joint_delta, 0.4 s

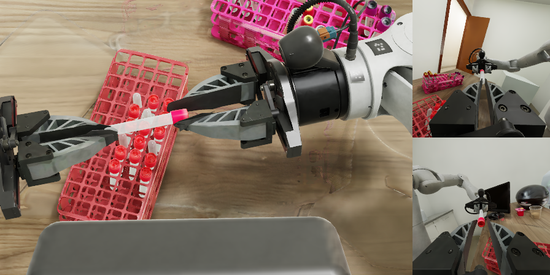R joints -57 -41 39 -94 61 8 69, 325 8 244, -22 98 0, 93 21 -29, 27. L joints 161 15 -114 -115 -88 -34 -44, 307 84 243, 22 -98 0, -93 -21 29, 9. Camera 6 -4 842, 44 -2 -90, -1 -100 1

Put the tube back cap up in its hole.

R497496499501499498498473 L499500501499499501500491
